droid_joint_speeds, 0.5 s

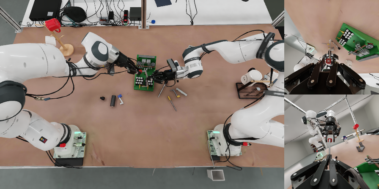R joints -24 50 58 -129 89 130 -143, 351 -16 189, -17 98 3, 90 17 -39, 6. L joints -33 3 -10 -131 -69 137 -100, 367 49 254, -15 -71 -68, 90 18 -39, 34. Camera -88 20 1054, 35 1 -94, 0 -100 -1

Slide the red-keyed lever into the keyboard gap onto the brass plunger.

[0.00, 0.00, 0.00, 0.00, 0.00, 0.00, 0.00, 0.99, -0.01, 0.00, 0.00, 0.00, 0.00, 0.00, 0.00, 0.61]
